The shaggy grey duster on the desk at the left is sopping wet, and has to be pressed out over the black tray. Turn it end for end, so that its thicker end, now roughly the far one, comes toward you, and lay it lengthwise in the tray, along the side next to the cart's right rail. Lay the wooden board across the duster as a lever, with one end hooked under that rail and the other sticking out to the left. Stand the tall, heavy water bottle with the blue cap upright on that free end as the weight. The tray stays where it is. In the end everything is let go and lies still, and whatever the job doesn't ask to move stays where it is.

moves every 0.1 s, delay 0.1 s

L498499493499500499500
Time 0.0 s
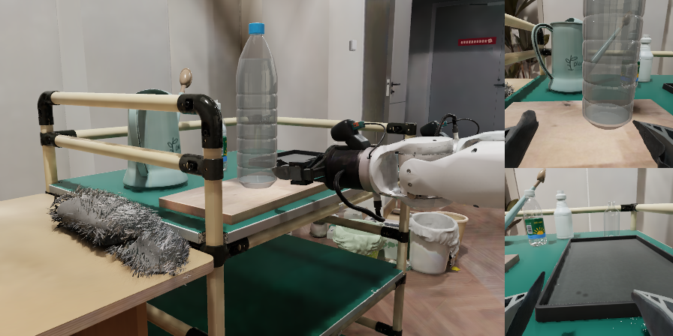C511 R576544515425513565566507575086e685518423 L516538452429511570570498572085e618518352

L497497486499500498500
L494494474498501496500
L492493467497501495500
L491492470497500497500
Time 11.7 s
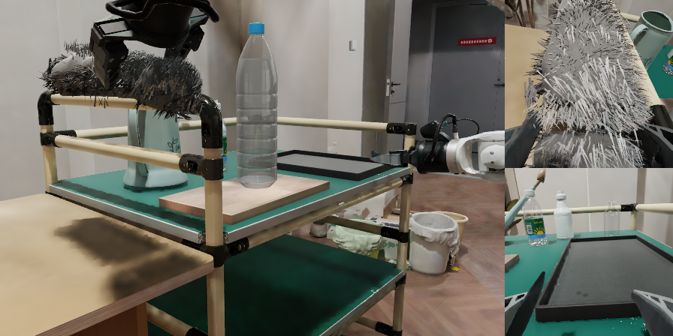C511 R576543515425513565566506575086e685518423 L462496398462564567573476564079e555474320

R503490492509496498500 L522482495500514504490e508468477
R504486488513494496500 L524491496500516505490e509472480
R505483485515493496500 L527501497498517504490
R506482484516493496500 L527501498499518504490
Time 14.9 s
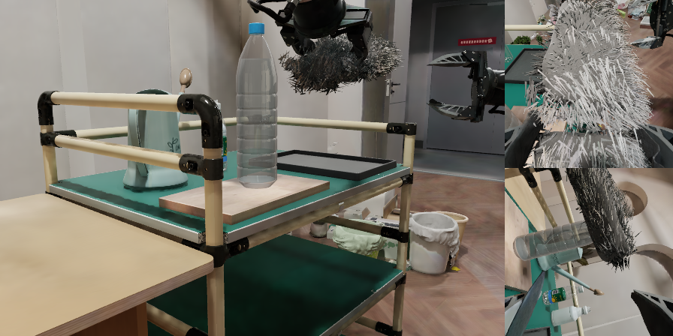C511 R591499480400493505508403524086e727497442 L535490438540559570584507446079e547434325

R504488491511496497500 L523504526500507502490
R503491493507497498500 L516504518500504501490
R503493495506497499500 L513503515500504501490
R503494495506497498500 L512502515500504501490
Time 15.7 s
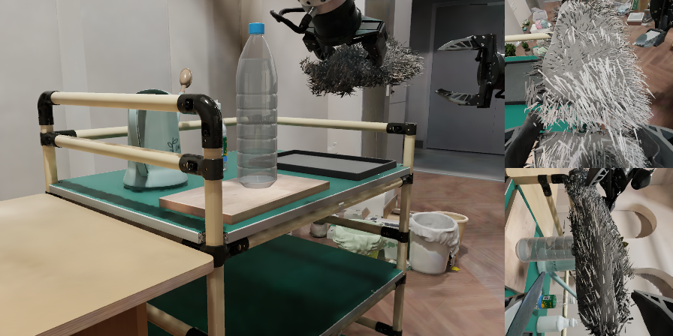C511 R593493476400498497501400506086e730492445 L546492452546560566577510437078e542426339

R502497497503499499500 L504501507500501501490
R501498497503499499500 L503501506
R501498498 L504500506500502500490
R501498498502499500500 L506500506
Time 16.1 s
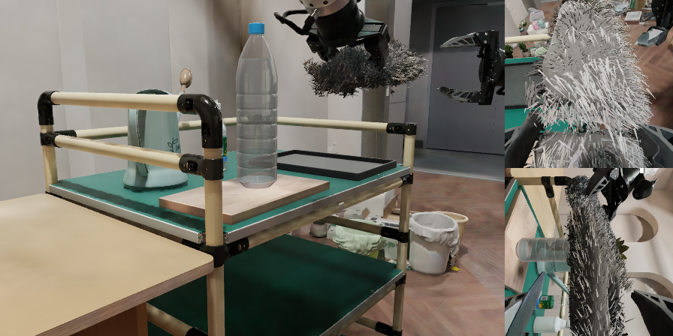C511 R593492475400499496500400502086e731491446 L548492454547560565576510436078e542425342

R501499498 L502500504
L500500502
hold
hold
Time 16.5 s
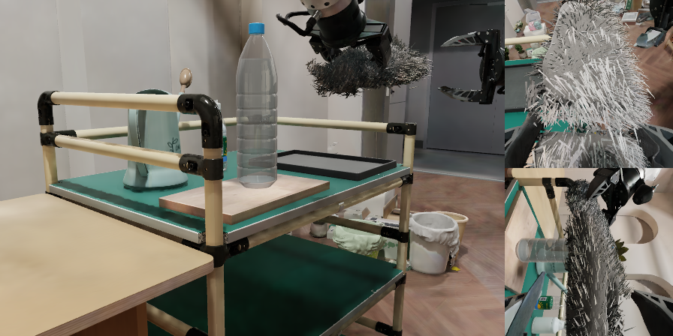C511 R593491474400500495500400501086e730491446 L549492455548560564575510435078e541425343

hold
R494498499501500499500
R488498498
R477495496502500499500
R469495495502501498500
R467493494502500499500
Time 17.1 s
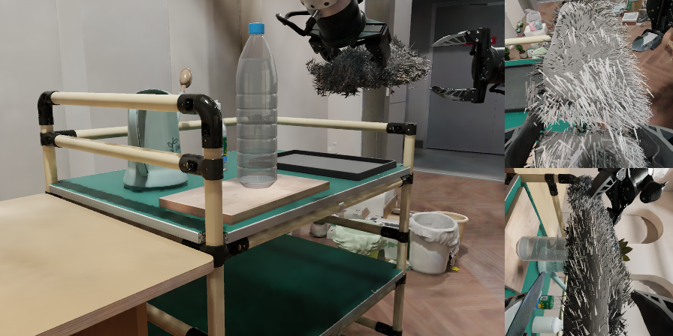C511 R587491474400503496497400498086e727495450 L549492456548560564575510435078e541425343

R468494494
R480497498501500500500
R483499499
R481501499
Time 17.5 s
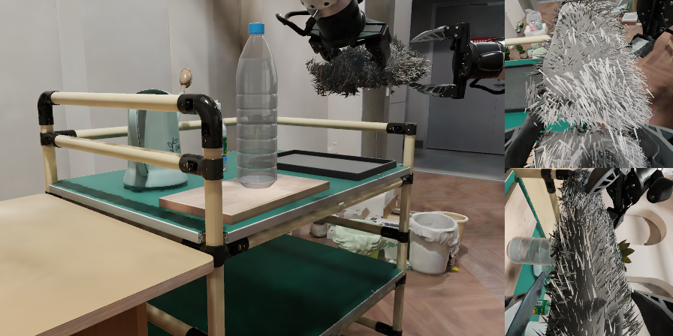C511 R577490473400504497496400496086e718501457 L549492456548560564575510435078e541425343

R482500499
R485499499
R488500499
R489500499
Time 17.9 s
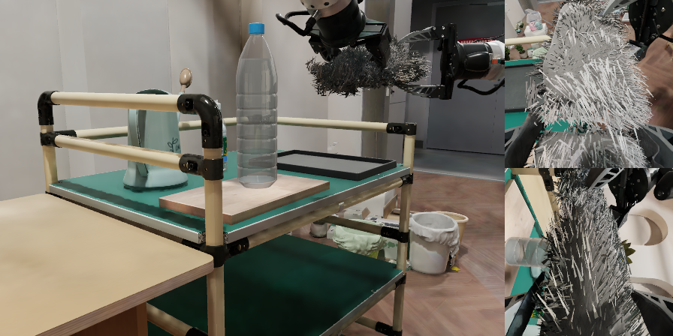C511 R570490472400504497496400496086e711505460 L549492456548560564575510435078e541425343

R491501500
R492500500
R492501500
R492500500
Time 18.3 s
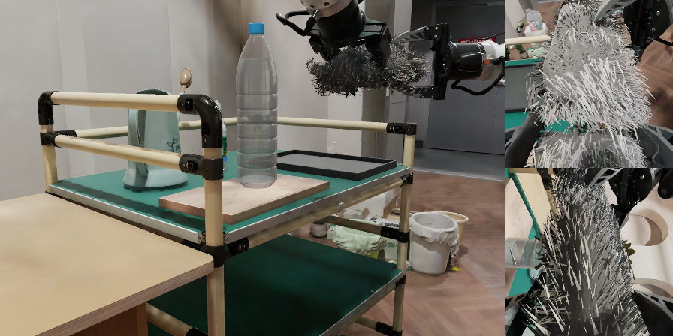C511 R567490472400504497496400496086e708507461 L549492456548560564575510435078e541425343

R494501500
R496500500
hold
R499500500499500500460
